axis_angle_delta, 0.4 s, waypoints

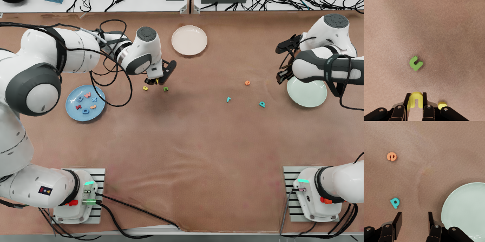R 442 -404 155, 0 1 -100, 41 -91 -1, 44. L 505 185 53, 1 2 -100, -85 53 0, 21. Camera -36 52 1027, 32 1 -95, -1 -100 -1

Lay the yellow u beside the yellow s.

right position: 0.0 0.0 0.0; gripper: 4.4
left position: -2.3 0.9 -3.4; rotation: -0.54 0.75 0.38 1.3; gripper: 0.0
